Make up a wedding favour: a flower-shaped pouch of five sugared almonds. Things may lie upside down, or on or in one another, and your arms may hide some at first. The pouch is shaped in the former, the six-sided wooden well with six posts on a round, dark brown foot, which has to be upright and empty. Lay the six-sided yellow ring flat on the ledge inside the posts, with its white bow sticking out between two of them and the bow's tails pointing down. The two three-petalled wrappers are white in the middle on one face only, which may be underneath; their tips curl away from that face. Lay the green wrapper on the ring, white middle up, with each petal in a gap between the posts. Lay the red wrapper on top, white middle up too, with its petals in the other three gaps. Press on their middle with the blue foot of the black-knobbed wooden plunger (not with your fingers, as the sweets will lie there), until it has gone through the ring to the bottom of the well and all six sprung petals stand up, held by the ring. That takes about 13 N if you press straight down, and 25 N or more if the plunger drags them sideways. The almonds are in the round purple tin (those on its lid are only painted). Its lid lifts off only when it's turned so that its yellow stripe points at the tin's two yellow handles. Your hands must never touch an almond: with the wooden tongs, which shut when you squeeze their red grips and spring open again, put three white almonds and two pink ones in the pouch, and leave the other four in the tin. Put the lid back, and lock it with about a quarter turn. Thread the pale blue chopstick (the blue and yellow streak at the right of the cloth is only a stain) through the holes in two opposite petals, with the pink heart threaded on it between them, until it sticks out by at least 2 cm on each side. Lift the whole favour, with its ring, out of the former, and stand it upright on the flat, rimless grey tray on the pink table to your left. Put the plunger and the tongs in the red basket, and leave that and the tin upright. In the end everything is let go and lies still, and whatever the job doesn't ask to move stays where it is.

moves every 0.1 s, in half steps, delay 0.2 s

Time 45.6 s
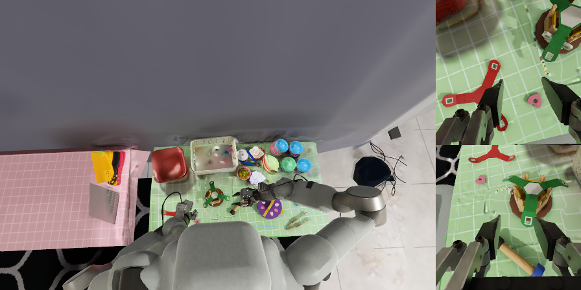C569 R513841309426568495504511599042e619721284 L459845299506593537598501483045e384748217

R514468497496484529500e495522491 L484532467523476501500
R520472504497484532500 L482542434522474500500
R518472503497484532500 L481538433521472502500
R519472502497484532500 L483534432521472502500
R521472502497482532500 L482532434523474501500
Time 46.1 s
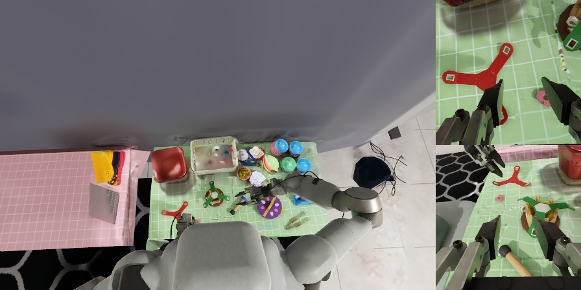C569 R517833307413546482487513598042e618725283 L455853291494585553600505504045e389749208

R516490504499490517500e481540490 L482532436521476502500
R509506510e499526478 L483530443514480502500
R499500506 L488522456513484501500
R500498504 L491514475506490502500
L495512476504492502500
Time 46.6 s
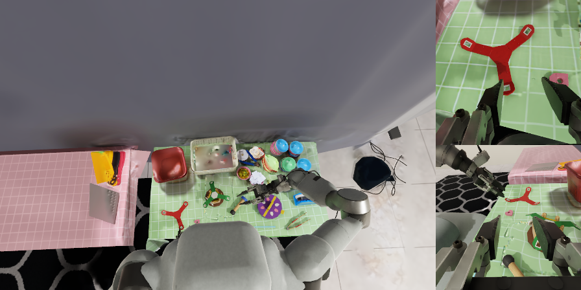C569 R519829307409531473475512596042e613733283 L451858278480572566596503527045e398751197

Re503512482 L494508482509492499500
Re503516477 L492512477508492501500
R498498504 L493510482506494502500
L495508485504494502500
L495506487504494500500e521500481
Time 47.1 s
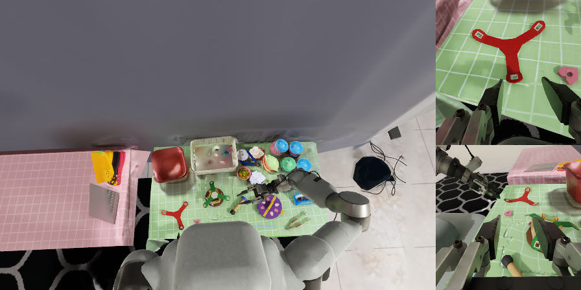C569 R519828307409531473475512596042e614735281 L449861274474567569594501534045e404753193

L497504488504494500500e522498479
Re502516479 L492506488504494502500
Re500516478 L493506491504496502500
L494504493
L497502497
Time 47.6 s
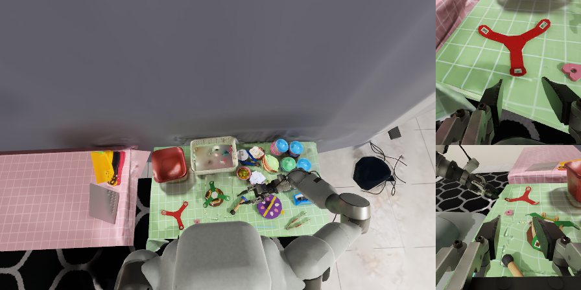C569 R519829307409531473475512596042e614736279 L448862271471564571592500538045e408753190

hold
hold
hold
hold
hold
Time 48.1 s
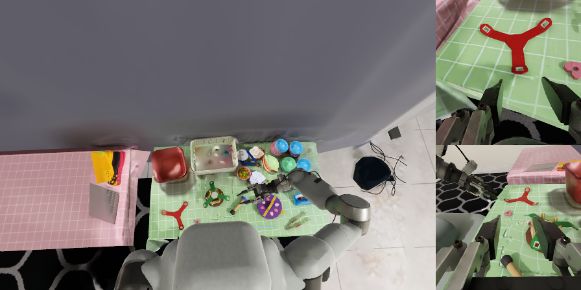C569 R519828308409531473476511596042e614737278 L448862271470564571592500538045e409753190

hold
hold
R471502496 L491516520
R440504494 L485532539
R430500492 L481534544
R431500488e481528494 L487526531e517512505
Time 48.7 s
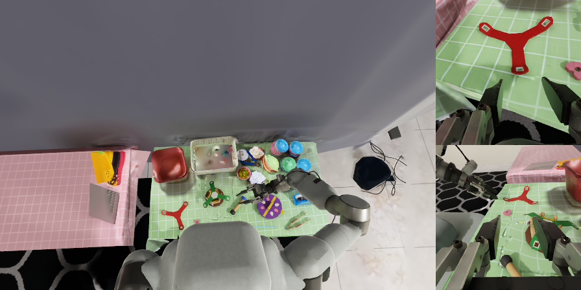C569 R516829308409532474476512596042e613738278 L447864273470564571592500539045e409754191

R430504490e479532489 L491522522e519508497
R431498494 L490518513
R431498494 L491510505498498499460
R428502495 L497504501498500499460
R432498491 L502500501500500500467
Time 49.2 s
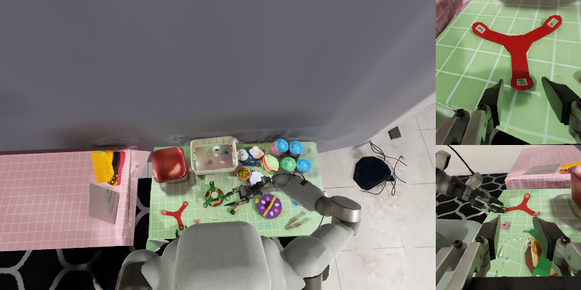C569 R500830306409531473476512596042e608744278 L444870280470564571592500539039e412757193

R464498493e484518496 L502500501500500500474e509498489
R491500496e495510491 L502500501500500500474e509498489
L499502497500500500474
hold
hold
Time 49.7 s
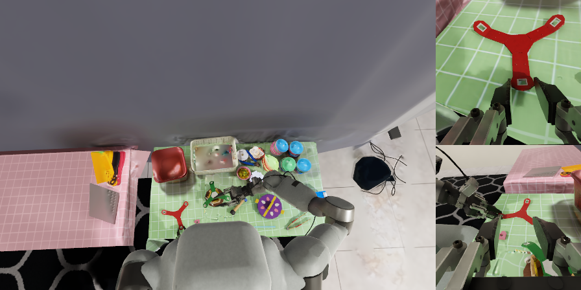C569 R490830305409531473475512596042e605747278 L444870280470564571592500539026e413757192

hold
L504470502499500491490
L506440501501498483490
L505440504502496486490
L513454505501496477490e474464474
L515460506502494464490e468458473
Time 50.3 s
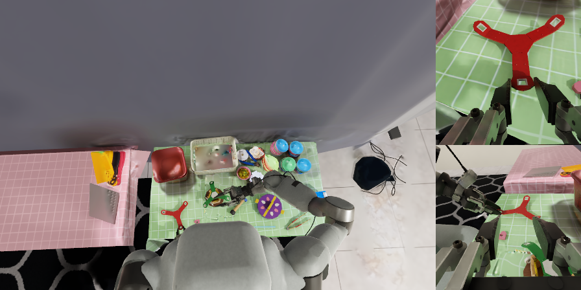C569 R490830305409531473475512596042e605747278 L445864280474566571592494540026e408753190

L508458506503492462490
L511458509503494462490
L513460510503494462490
L511460511502494464490e477458477
L513460510503494462490e487458470
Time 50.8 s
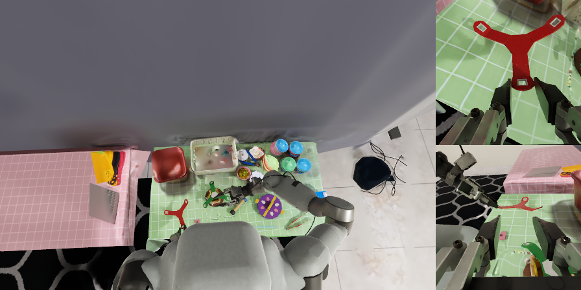C569 R490830305409531473475512596042e605747278 L449855280492571570583465544026e399743186

Re498508490 L508460506501492461490
Re498508490 L508462508502494464490
L511462509502494464490
L512464507502494464490e489468485
L512462507502496464490e494470484
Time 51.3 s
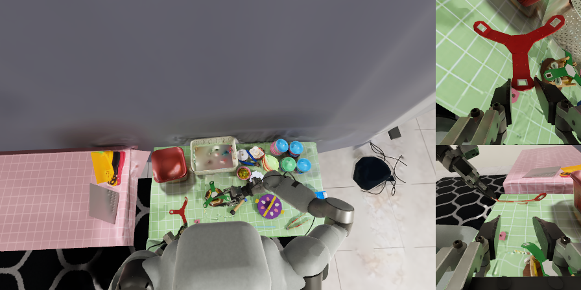C569 R490830305409531473476511596042e604748277 L453845282513569571562438548026e392734183

L508464506500494463490
L508464508502494464490
L509464508502494464490
L508468506502494464490
L507470505502494464490
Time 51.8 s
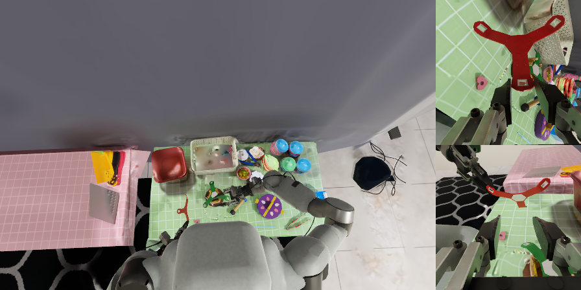C569 R490830305409531473475511596042e604748277 L457836283532560573535420550026e389727181

L507470503500494463490
L507470503500494463490
L507470503502494464490
L507470503502494464490
L507470505500494463490
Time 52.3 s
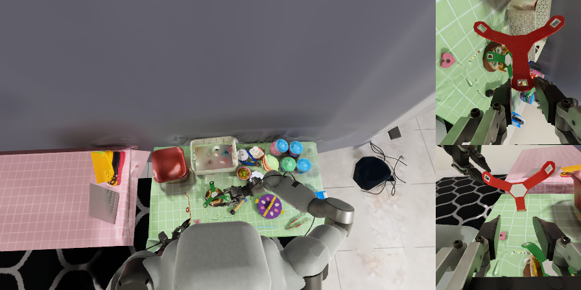C569 R490830305409531473475512596042e604748277 L461827285547544576502413549026e387725182

Re498508490 L508470508500494463490
Re498508490 L508470508502492464490e516514494
L510470507500492463490e519516491
L510470507500494463490
L507470509501494466490
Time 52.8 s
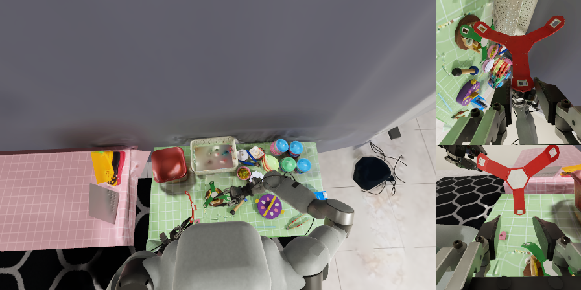C569 R490830304409531473475512596042e604749276 L464818285555525579469418548026e389727182

L507478505501494472490
L508482501500496478490
L504492500501498487490e488506519
L504492502500498489490e484506523
L506492501498498488490
